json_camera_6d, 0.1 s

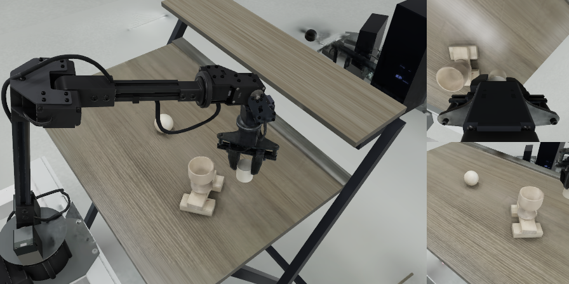R 55 36 724, 0 70 71, 96 20 -20, 28. Camera 657, 0 -70 -72
{"arm": {"position": [0.055, 0.036, 0.724], "rotation": [0.287, -0.681, 0.673, 0.958, 0.203, -0.203], "gripper": 0.028}}

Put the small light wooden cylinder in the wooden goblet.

{"arm": {"position": [0.020, 0.011, 0.714], "rotation": [0.277, -0.689, 0.670, 0.961, 0.201, -0.190], "gripper": 0.000}}
